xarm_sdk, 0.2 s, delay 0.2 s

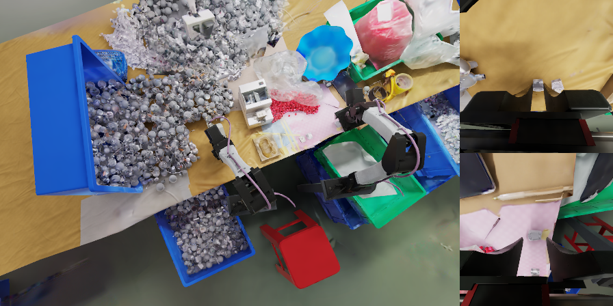R 303 -268 27, 9 -32 -94, -97 -23 -1, 54. L 247 326 18, 23 3 -97, 18 -98 1, 25. Camera 67 323 1117, 16 -2 -99, -16 -99 0
right.set_servo_cartesian([302.9, -268.4, 27.0, -179.1, -19.6, -77.1])
right.set_gripper_position(525)
left.set_servo_cartesian([247.2, 326.3, 18.3, 179.4, -13.7, 10.2])
left.set_gripper_position(241)

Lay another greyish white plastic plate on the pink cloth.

right.set_servo_cartesian([302.7, -296.0, 78.7, -176.7, -20.4, -78.0])
right.set_gripper_position(533)
left.set_servo_cartesian([246.4, 320.2, 50.8, 180.0, -16.6, 8.7])
left.set_gripper_position(136)
